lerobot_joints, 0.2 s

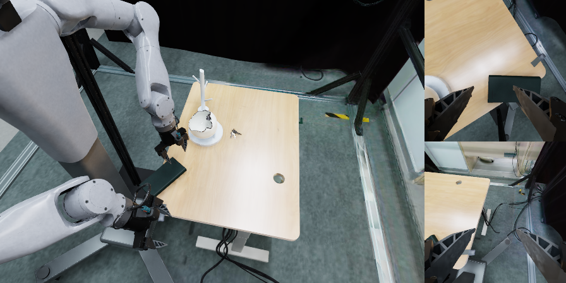R joints -93 -29 54 -125 81 30 -47, 364 -195 228, 59 9 -80, 15 -99 -1, 78. L joints 52 -36 -2 -110 -90 36 41, 286 128 113, 23 -15 -96, -50 -87 1, 78. Camera 535 -394 953, -11 59 -80, 98 20 0
{"right_j1.pos": -93.0, "right_j2.pos": -28.7, "right_j3.pos": 54.5, "right_j4.pos": -125.3, "right_j5.pos": 80.6, "right_j6.pos": 29.9, "right_j7.pos": -46.6, "right_grip.pos": 100, "left_j1.pos": 52.0, "left_j2.pos": -36.2, "left_j3.pos": -1.7, "left_j4.pos": -110.4, "left_j5.pos": -89.6, "left_j6.pos": 36.5, "left_j7.pos": 41.2, "left_grip.pos": 100}

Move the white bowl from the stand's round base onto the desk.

{"right_j1.pos": -93.0, "right_j2.pos": -28.7, "right_j3.pos": 54.5, "right_j4.pos": -125.3, "right_j5.pos": 80.6, "right_j6.pos": 29.9, "right_j7.pos": -46.6, "right_grip.pos": 100, "left_j1.pos": 40.1, "left_j2.pos": -22.4, "left_j3.pos": 7.5, "left_j4.pos": -108.6, "left_j5.pos": -95.9, "left_j6.pos": 30.9, "left_j7.pos": 33.2, "left_grip.pos": 100}
